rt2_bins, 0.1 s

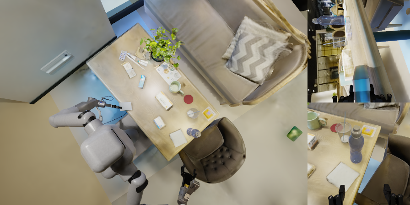R 253 -447 307, 75 29 -59, 35 -94 -1, 70. L 148 242 33, 60 -78 -20, -12 16 -98, 26. Camera 275 -44 1366, 10 9 -99, 74 -67 1

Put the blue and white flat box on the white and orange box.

0 128 128 128 128 128 128 0 129 128 137 128 129 128 183
